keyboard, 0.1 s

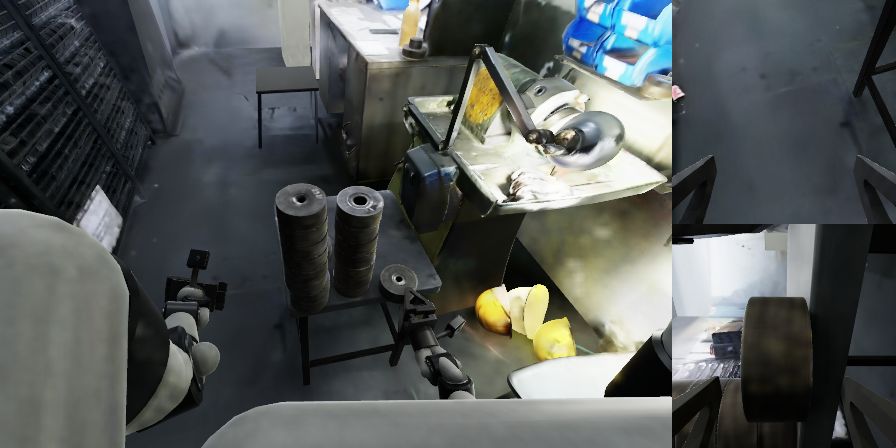R 204 705 467, -20 1 98, 1 100 -1, 75. L -316 724 505, -12 66 74, 98 18 0, 89. Base. Camera 723, 3 69 72, 100 -4 0

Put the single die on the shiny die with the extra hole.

R> r3 w3 i1 x42
